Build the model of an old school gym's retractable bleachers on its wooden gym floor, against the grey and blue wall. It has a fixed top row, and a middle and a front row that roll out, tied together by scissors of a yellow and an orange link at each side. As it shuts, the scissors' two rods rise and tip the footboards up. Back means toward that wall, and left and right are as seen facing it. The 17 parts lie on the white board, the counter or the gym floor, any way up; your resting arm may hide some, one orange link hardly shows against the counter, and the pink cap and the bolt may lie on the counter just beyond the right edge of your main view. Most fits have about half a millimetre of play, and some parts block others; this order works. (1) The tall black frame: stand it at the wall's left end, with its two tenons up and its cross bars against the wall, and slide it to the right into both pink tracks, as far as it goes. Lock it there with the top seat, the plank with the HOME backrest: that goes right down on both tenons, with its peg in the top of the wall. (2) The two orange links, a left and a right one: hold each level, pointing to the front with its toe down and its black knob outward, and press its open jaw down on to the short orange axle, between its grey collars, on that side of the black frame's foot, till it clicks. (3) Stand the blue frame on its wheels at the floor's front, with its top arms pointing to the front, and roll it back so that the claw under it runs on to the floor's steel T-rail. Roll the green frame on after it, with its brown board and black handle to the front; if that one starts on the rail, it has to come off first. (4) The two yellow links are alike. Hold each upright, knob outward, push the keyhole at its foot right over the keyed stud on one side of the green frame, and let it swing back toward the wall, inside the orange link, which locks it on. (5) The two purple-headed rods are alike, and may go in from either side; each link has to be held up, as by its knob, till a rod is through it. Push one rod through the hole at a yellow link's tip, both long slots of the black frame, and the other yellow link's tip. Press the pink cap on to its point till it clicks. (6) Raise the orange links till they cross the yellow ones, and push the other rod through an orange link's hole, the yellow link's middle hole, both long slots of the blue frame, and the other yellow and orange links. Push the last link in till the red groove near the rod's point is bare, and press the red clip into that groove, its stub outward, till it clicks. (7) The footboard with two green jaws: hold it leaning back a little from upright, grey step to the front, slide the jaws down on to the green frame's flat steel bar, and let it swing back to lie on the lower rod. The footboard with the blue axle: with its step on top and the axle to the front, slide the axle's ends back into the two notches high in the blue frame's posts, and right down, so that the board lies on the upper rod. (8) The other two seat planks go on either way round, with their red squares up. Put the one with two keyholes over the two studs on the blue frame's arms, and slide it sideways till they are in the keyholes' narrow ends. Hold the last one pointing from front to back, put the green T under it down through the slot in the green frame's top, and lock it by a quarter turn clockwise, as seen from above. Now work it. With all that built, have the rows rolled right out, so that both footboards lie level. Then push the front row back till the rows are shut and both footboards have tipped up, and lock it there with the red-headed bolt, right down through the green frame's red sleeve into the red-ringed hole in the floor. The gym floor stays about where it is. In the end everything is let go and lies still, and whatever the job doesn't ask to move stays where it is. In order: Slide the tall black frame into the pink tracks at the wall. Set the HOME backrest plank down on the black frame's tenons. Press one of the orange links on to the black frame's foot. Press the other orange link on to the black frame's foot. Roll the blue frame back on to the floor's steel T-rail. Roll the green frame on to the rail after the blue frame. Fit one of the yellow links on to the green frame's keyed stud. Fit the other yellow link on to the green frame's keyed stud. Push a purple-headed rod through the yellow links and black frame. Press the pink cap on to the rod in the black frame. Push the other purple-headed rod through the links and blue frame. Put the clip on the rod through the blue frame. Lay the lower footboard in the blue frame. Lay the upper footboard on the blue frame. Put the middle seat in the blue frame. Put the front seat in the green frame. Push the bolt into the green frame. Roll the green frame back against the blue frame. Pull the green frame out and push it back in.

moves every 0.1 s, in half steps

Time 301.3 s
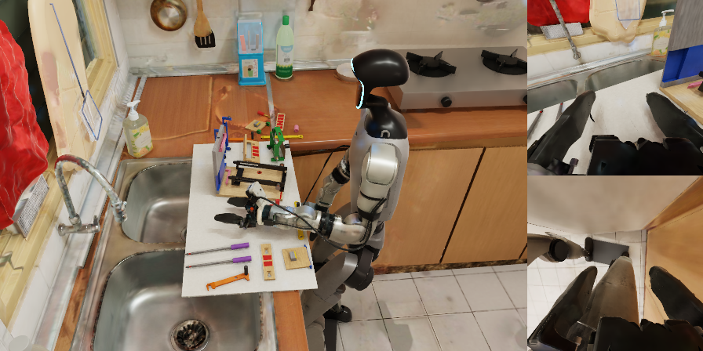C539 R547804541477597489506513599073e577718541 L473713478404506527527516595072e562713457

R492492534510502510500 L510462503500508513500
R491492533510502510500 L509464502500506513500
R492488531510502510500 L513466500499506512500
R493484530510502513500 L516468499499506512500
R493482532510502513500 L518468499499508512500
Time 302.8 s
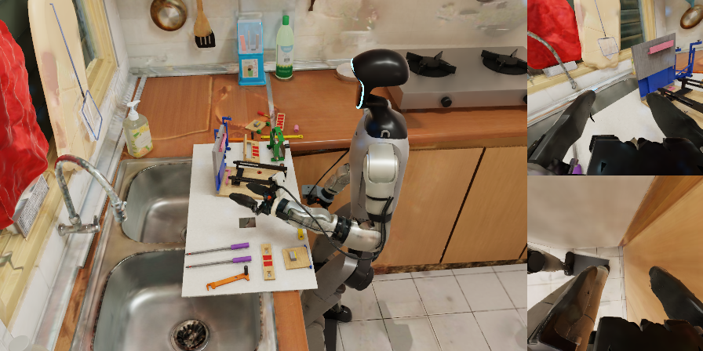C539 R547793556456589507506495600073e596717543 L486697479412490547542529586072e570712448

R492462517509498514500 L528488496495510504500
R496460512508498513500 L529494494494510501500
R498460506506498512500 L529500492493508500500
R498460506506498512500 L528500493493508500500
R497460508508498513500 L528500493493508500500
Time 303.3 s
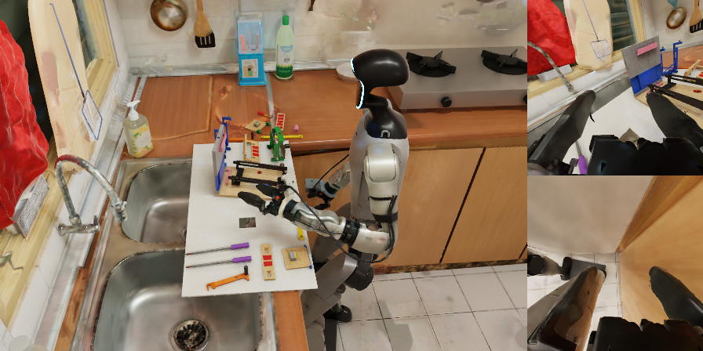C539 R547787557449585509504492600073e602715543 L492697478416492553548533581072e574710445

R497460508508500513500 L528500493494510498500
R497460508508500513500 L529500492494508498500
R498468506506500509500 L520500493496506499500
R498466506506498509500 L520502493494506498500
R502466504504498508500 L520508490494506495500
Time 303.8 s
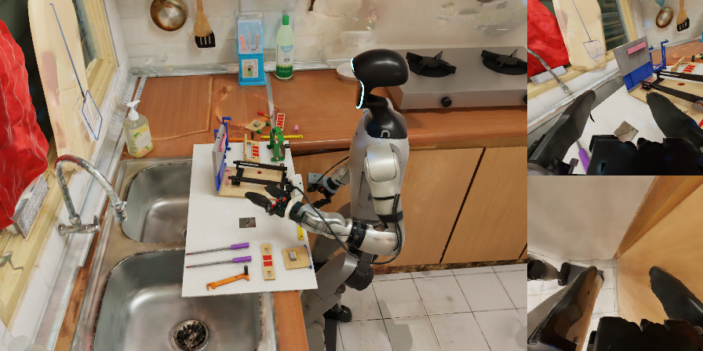C539 R546779558442580512504488599073e607713542 L497698478420497559554536576072e579708442

R506462502504498508500 L523512490493506492500
R504462501504498508500 L523512490495506494500
R504460501504498508500 L523512490495506494500
R503460500504498508500 L524512488493504492500
R504460501503498510500 L524510488493506492500
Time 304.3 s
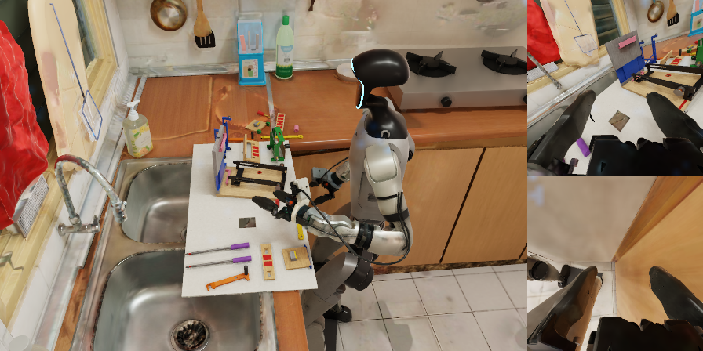C539 R548773557438578512503487599073e612710542 L502700477422503563560536572072e582706440

R503468502504498508500 L520508490495504494500
R504466501504498508500 L510504493
R504464501503498510500 L505500494
R507460498501498508500 L500502493
R507460498501498508500 L500502493
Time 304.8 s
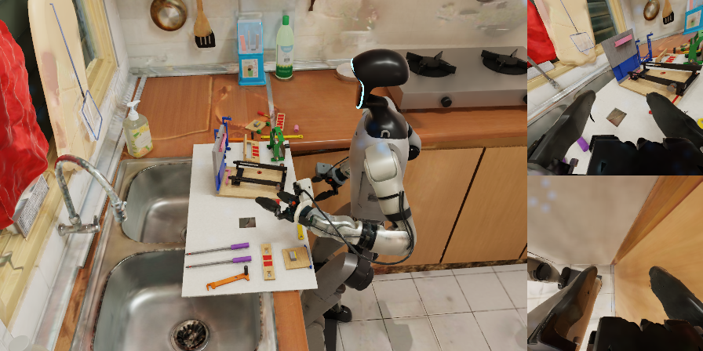C539 R549766556434574512502486599073e617706541 L505701476424506565562536569072e584705439

R506460499503500510500 L500502493
R507462500502500507500 L500504493
R506458499503498510500 L499502494
R506464502502498507500 L499502494
R504466501502500507500
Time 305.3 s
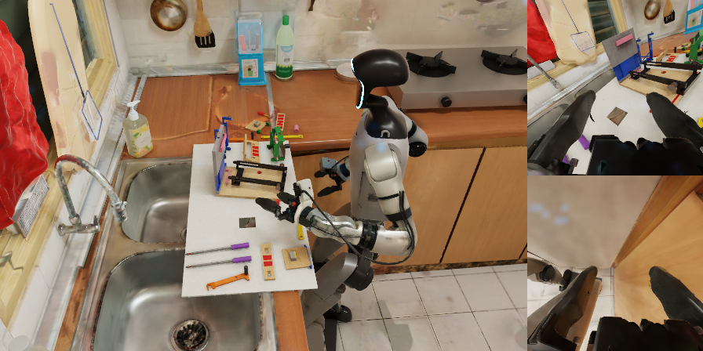C539 R551759555430571511501486599073e621702540 L505701476424506564562536570072e584705439

R502462501503500510500
R503460500503498510500
R501458498503498510500
R500458500503498510500
R503458500503498510500
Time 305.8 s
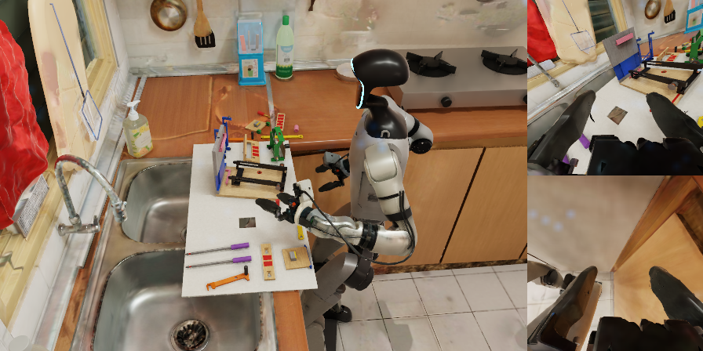C539 R551752553426567510500485599073e624699540 L504701475424506564562536570072e585705439

R502458501503498510500
R502464501502498507500
R497464500504498508500
R494462501503496510500
R493460500504496511500
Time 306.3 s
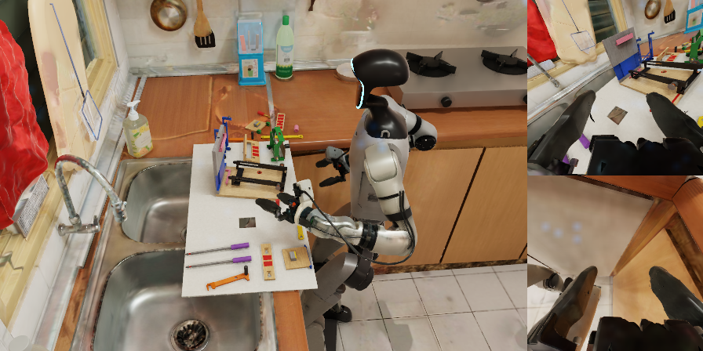C539 R551746553423563509499484599073e627696539 L505701475424506564562536570072e585705439

R493458500504496511500
R493458500504496511500
R493458500504494511500
R492458501506494512500
R494468501503496510500
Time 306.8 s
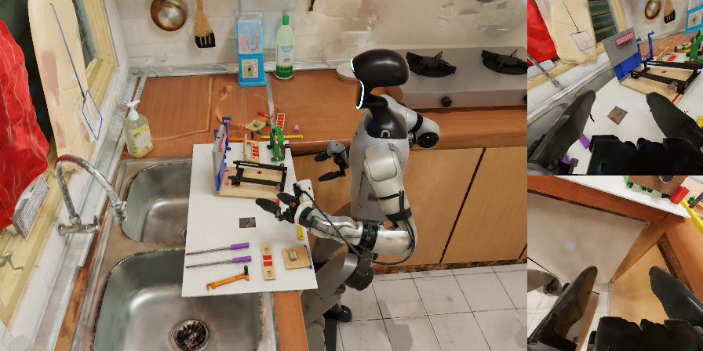C539 R549738552417556507496482598073e628693540 L505701475424506564562536570072e585705439

R492468501503496510500
R489468502504496511500
R489462502506494512500
R487462500505492514500
R487460500505492514500
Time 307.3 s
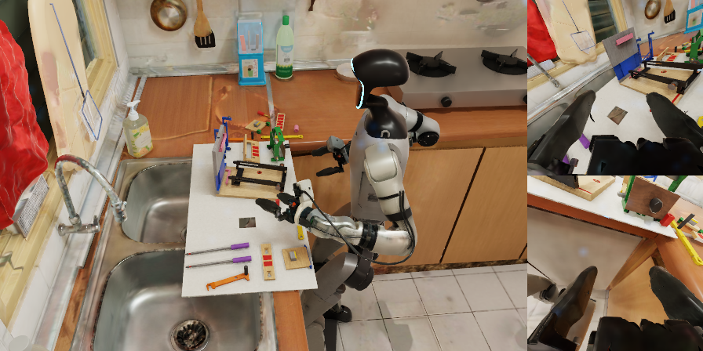C539 R546733551413550504493479598073e628693541 L505701475424506564562536570072e585705439

R486462502505494514500
R487460500505492514500
R487460500505490514500
R488458499505490514500
R488458499505490514500
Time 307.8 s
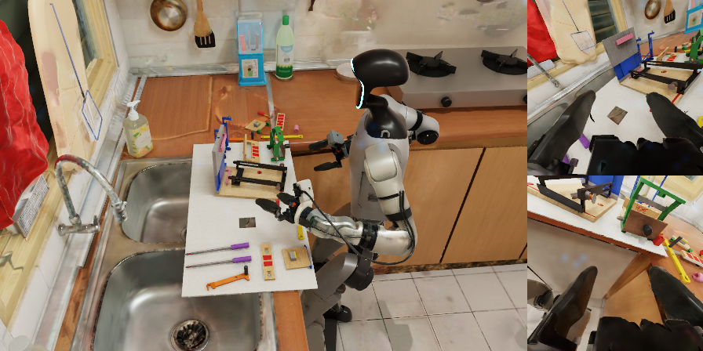C539 R543726551409541499488475596073e628692543 L505701475424506564562536570072e585705439

R488458499505490514500
R490466500504492511500
R491464498504492511500
R491462496504490511500
R491458496505488514500
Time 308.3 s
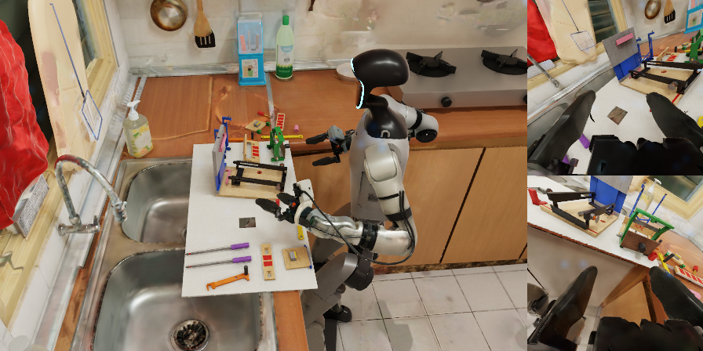C539 R541720550407535494483471594073e628692545 L505701475424506564562536570072e585705439

R491458496505486514500
R491460496505488514500
R492460494508482509500
R492460494512474507500e493482542
R494464495512476504500e493480542
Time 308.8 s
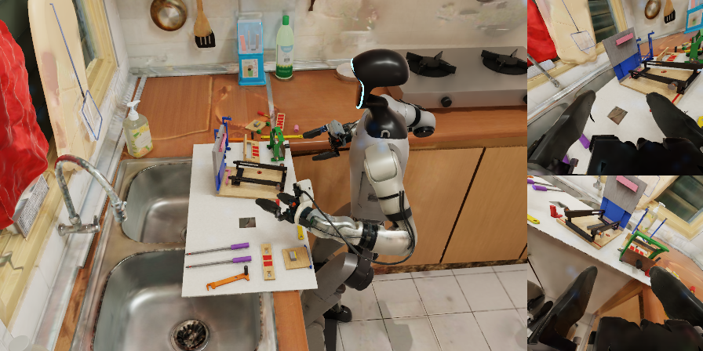C539 R538713549406530481471464589073e627690551 L505701475424506564562536570072e585705439

R490466497514474505500
R486466499514474505500
R486472499512476504500
R488478506510484503500
R488480506510486503500
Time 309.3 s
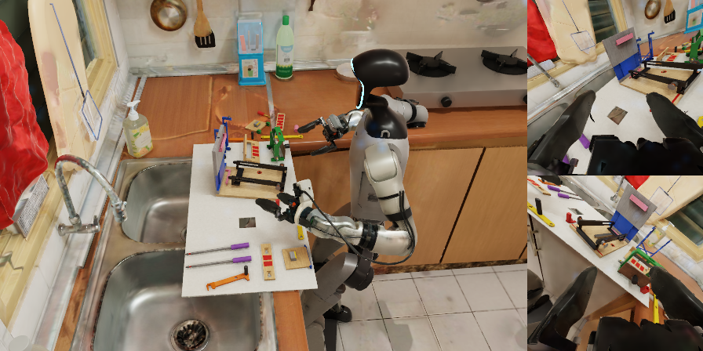C539 R535707548410529467457455578073e623689559 L505701475424506564562536570072e585705439

R488480506510486503500e482484534
R490482507509488502500e482482534
R490482507508490503500
R490480510506492505500
R491484508506494502500
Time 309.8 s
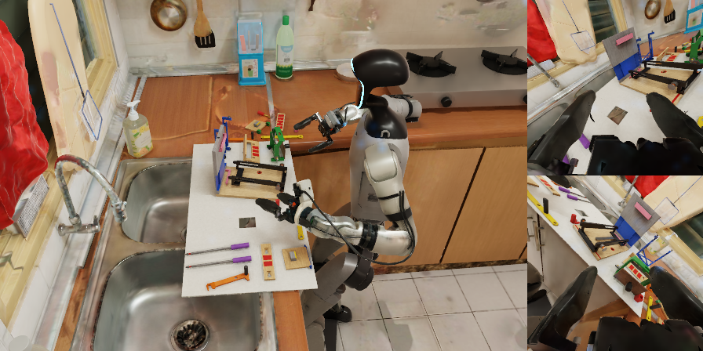C539 R532704548414530460450450571073e619687565 L505701475424506564562536570072e585705439

R493484510506496502500
R493486510506496502500
R493486512506496502500
R494488511e491482516
R494486508503498502500e494480515
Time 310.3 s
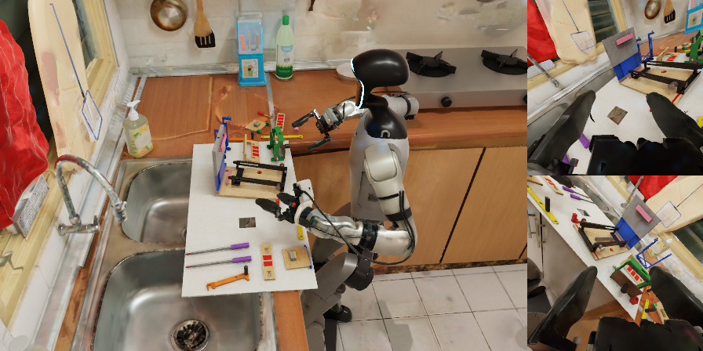C539 R531703549415531457447448567073e617686568 L505701475424506564562536570072e585705439

R494486508503498502500
R493484510
R494486511503498502500
R496488509
R496490509505498504500
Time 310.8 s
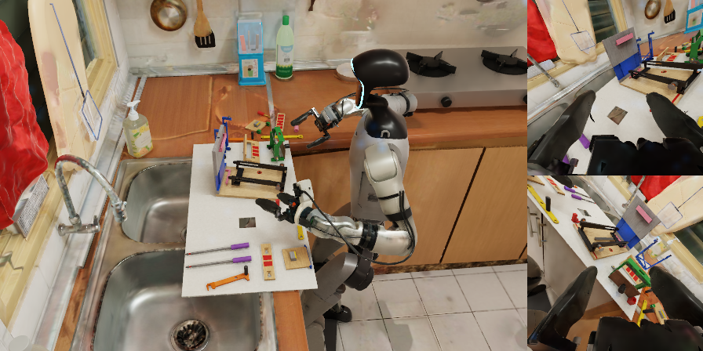C539 R530702550416532456445448566073e616684570 L505701475424506564562536570072e585705439

R495488506
R495488506
R495488506503498502500e494484511
R495488506e494482511
R494486508505500504500
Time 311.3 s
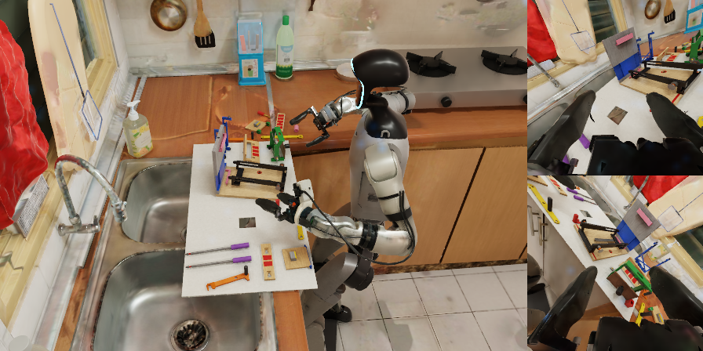C539 R530701550417532454444446563073e615683571 L505701475424506564562536570072e585705439

R494486511
R494488508505500504500
R494488508
R497490508
R497492508
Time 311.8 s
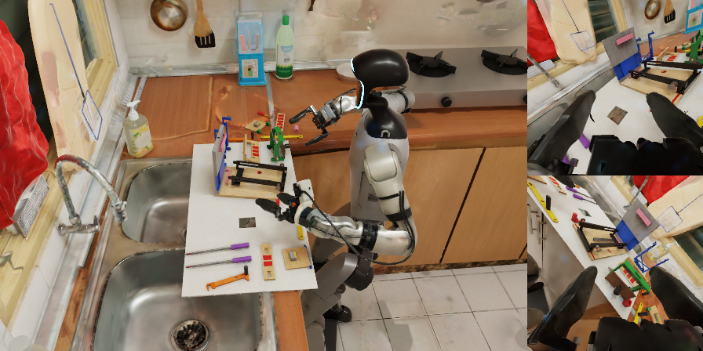C539 R529700550417533454444445562073e614682572 L505701475424506564562536570072e585705439

R498492506
R498492506
R499492504
R499492504
R498494503
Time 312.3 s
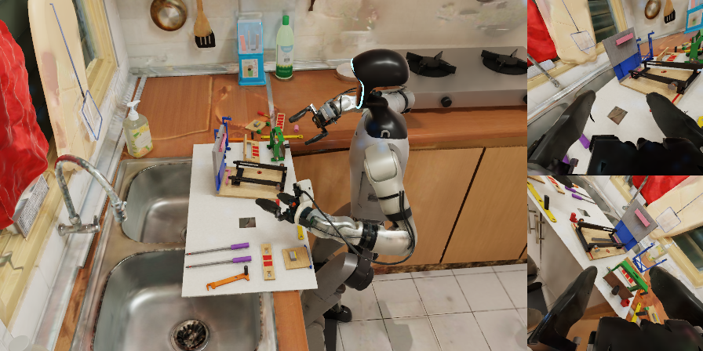C539 R529699551417532455445444562073e614682572 L505701475424506564562536570072e585705439

R499496502
hold
hold
hold
hold
R501498508497504500500 L511506498501500498500
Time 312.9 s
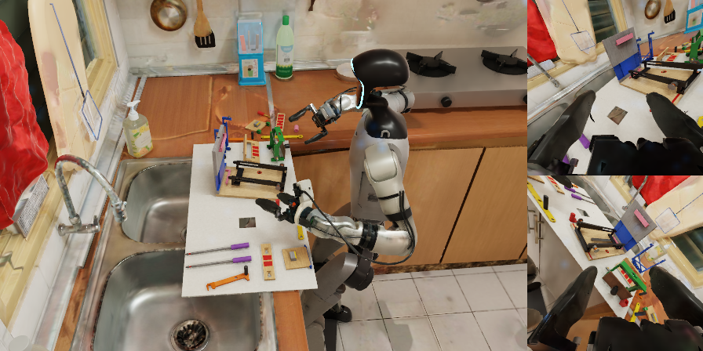C539 R529699551417532455445444562073e614682572 L505702475424507564562536570072e585704439

R502496514494508501500 L521512496502498494500
R502496521494510501500 L526512495505498494500
R502496521494512501500 L528508496505498494500
R502496521494512501500 L528508493506498495500
R502496521494512501500 L529510494506498495500
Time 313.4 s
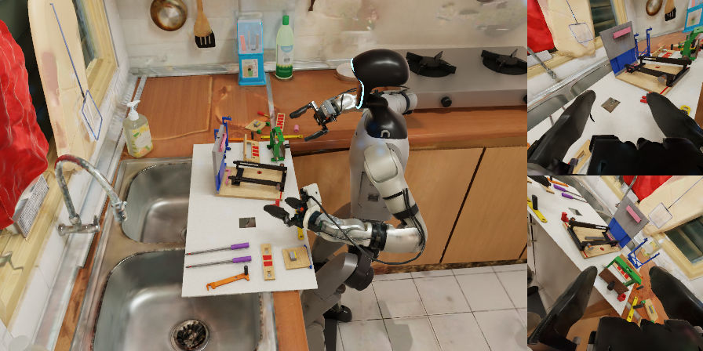C539 R529698554414530459450446568073e616682570 L510705474423510563563531572072e591703440

R502496521494512501500 L526508495506498495500
R503496522494514501500 L528506496506496492500
R504496525494514501500 L529504494506496492500
R505496524494512501500 L529502494508496493500
R505496524493512502500 L530504493506496495500
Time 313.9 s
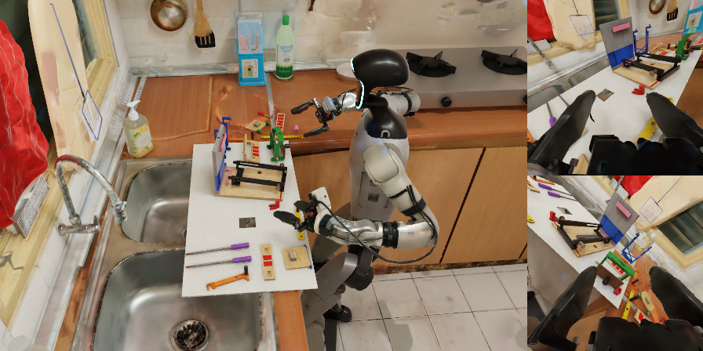C539 R530697559410527466456449574073e618683568 L516708472422513561562524575072e598700442

R506498525494514501500 L532502494506496495500
R508496523494512501500e510488493 L532502494505494494500
R506496522494512501500e509488494 L528502496506496495500
R506494525493512502500 L529500494508494493500
R508494526495514504500 L530498493508492493500
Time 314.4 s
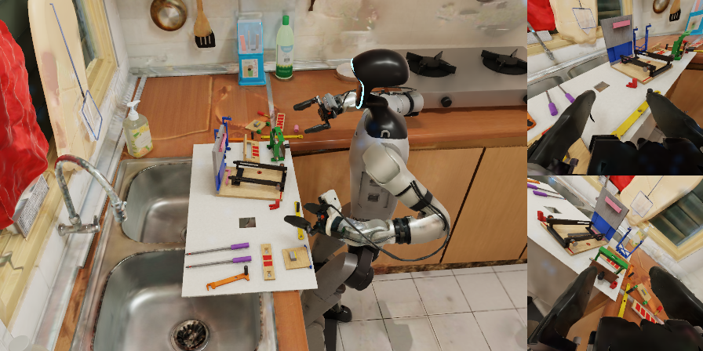C539 R532696564407525473465452580073e621681566 L524709469420516558560517578072e606695445

R511496528496516502500 L532498491506492492500
R510496527496514502500 L530496493506492492500
R510494527494514501500 L532496491506492492500
R511496528494514501500 L532496491508492493500
R507498520496512499500 L521496496505494496500
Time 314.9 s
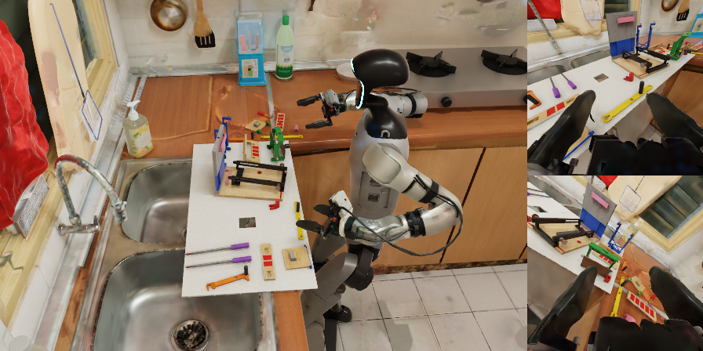C539 R534695570404522482473455585073e623681564 L530710467417519553555511583072e612689449

R510498523497512500500 L519494494505494496500e516472505
R512498527496514502500 L523492492505492494500e520464507
R516498529496516502500 L529492492506490492500
R516498529494514501500 L526490492506488492500
R515496526496514499500 L524490491505488494500
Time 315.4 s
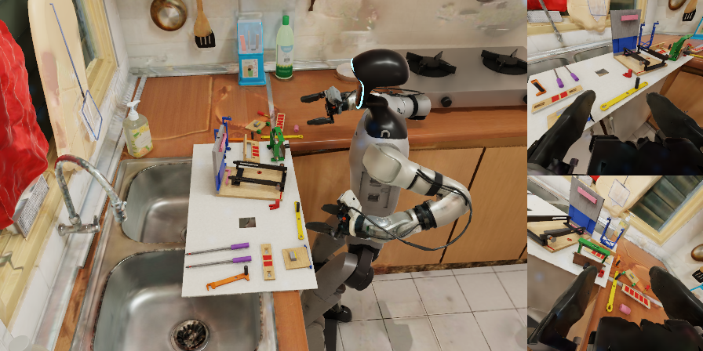C539 R537695574403521490482457589073e625681561 L536709465416523549551506586072e616682451

R514496525497512500500 L522492491505490494500
R510498517497510500500 L515494494505494496500
R511500516497510500500 L507494498
R511500516497510500500 L503496500
R511500516497508500500e506486495 Le500486493
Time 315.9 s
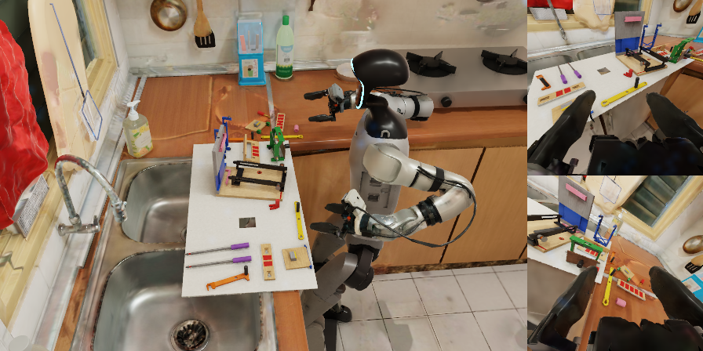C539 R539694578402520497489460591073e626681559 L538708464414523546548503588072e618679453

R509500514498508499500e505486496 Le502486491
R509500514500508500500
R509496512499508502500 L502502497
R509498512499506502500 L503504500
R510498510500506500500
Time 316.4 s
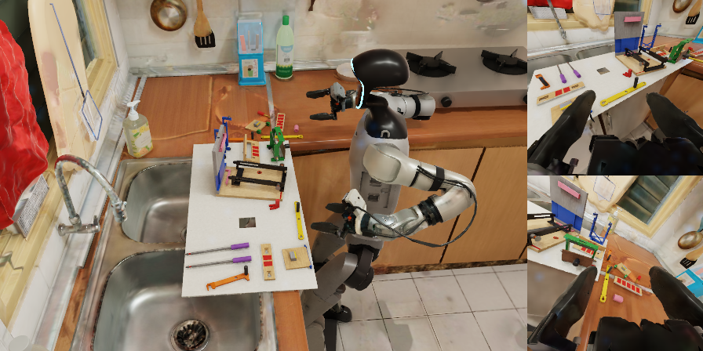C539 R541694581402520501493460592073e627680558 L538707464414523546548502588072e618678452

R508500509
R508502509498504499500
R506500509 Le498490489
R507500508498504499500 Le498490486
R507502508
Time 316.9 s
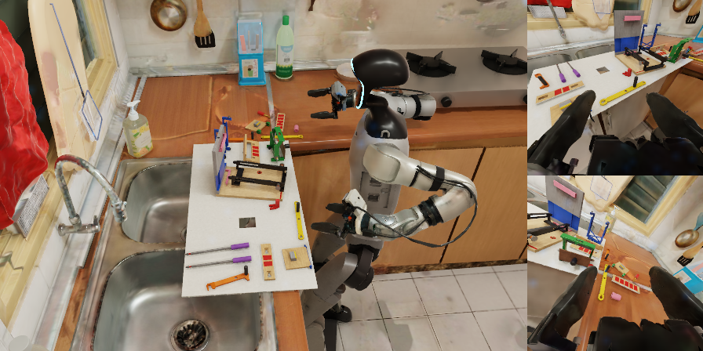C539 R542693582402519503495461592073e628679558 L539708464415524546548502588072e618677451

R507502508498506499500
R505500506
R507500508
R506500505
R506502505500504500500
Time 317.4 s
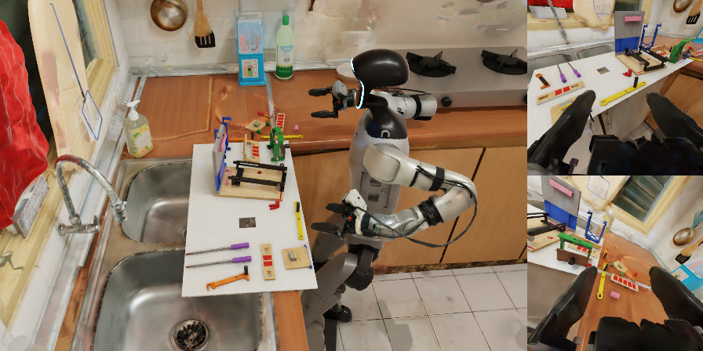C539 R543693583402519506498462592073e628679557 L539708464414524546548502588072e618676450

R505502506
R505502506 Le498490489
R505502506498504499500 Le497490488
R505502506
R506502505
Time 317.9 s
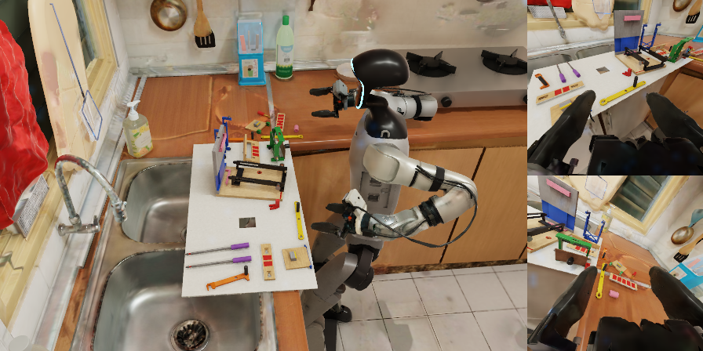C539 R543693584402519507499462593073e628679557 L539708464415524546548503588072e617675449

R505502504
R503504502e502488501
R503502502
hold
hold
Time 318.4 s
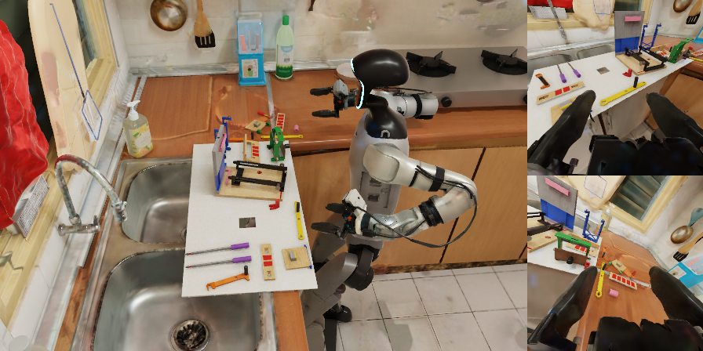C539 R544693584402519508500462593073e628678557 L539708464414524546548502588072e617675449

hold
hold
R492486504488506506460
R484470505475510514460
R478468503464514515469
R479470502461514516488
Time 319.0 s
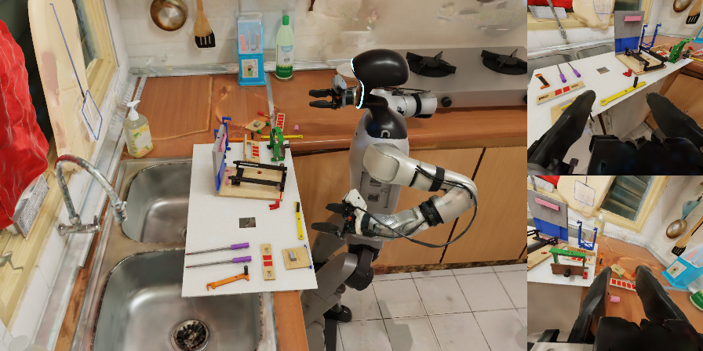C539 R542690585402514511507474596032e628677558 L539708464414524546548502588072e617675449

R480484497458514509500
R480490493458514506500
R481502486459514502500
R483510482458514499500
R485518476461510496500
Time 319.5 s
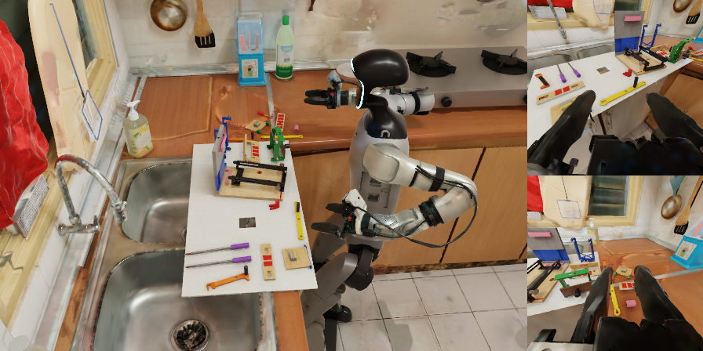C539 R538689584403515520521508597029e626676561 L539708464414524546548502588072e617675449

R486524472465508494500
R489524472470506493500
R493526472474504491500
R496528475477506488500
R498530476478506486500
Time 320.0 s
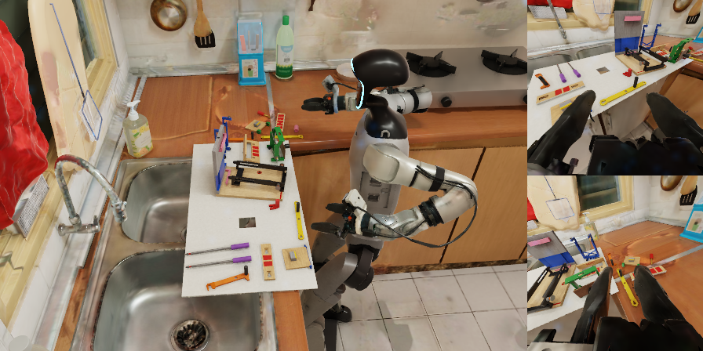C539 R536694579406526522529527592029e625675563 L539708464414524546548502588072e617675449

R497524480483504490500
R501526488484504488500
R503530492485506486500
R505534494485508484500
R505530494487508488500
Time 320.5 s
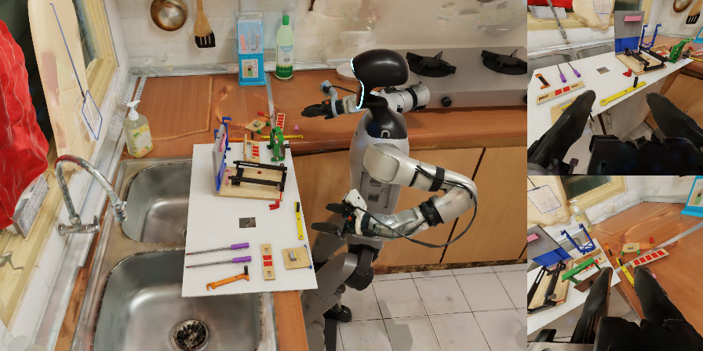C539 R537701578411538524538534586029e623674565 L539708464414524546548502588072e617675449

R506530492488506486500
R507532490486506485500e492490511
R507534488488506483500
R507532488486506485500
R508530486489506484500
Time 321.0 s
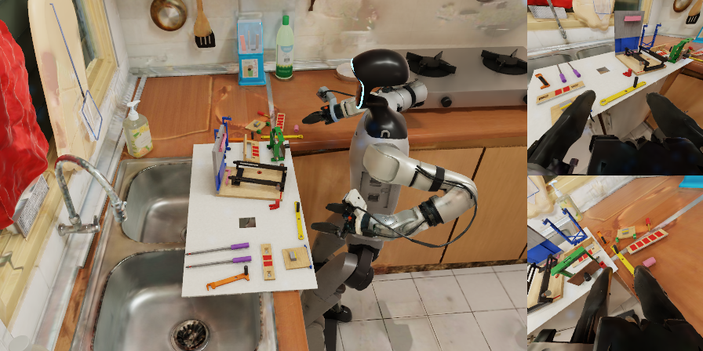C539 R539708577417551525547537580029e621673568 L539708464414524546548502588072e617675449

R509530484490504483500
R509530484490504483500
R509530484492504484500
R504518488496502489500
R506520492502502487500
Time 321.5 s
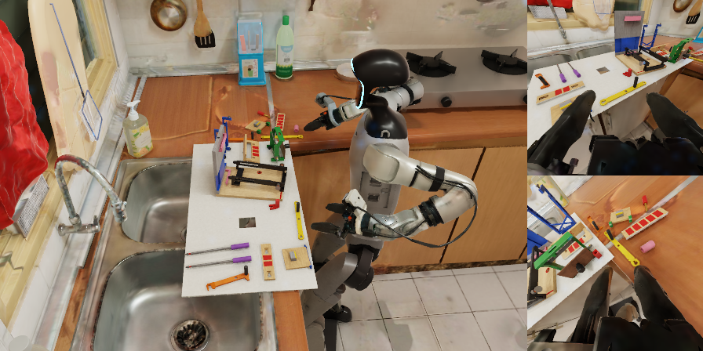C539 R542713575425561525554536576029e619673570 L539708464414524546548502588072e617675449

R510524497509502482500
R511528498512504477500
R505528496522502474500
R499528492527502470500
R490518483522496481500
